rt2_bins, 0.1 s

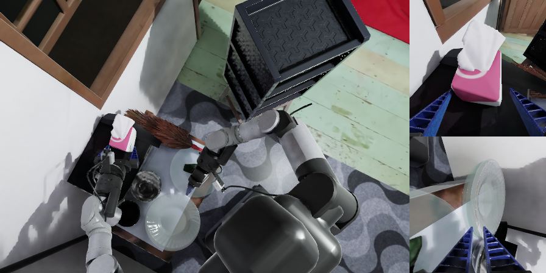R 247 54 82, -27 78 -57, -5 58 82, 20. L 564 127 162, 59 -63 -50, -73 -69 1, 103. Camera 231 -25 1362, 11 -10 -99, -68 -73 0

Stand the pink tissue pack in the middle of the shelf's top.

0 130 126 134 128 143 116 182 130 126 126 128 128 128 0
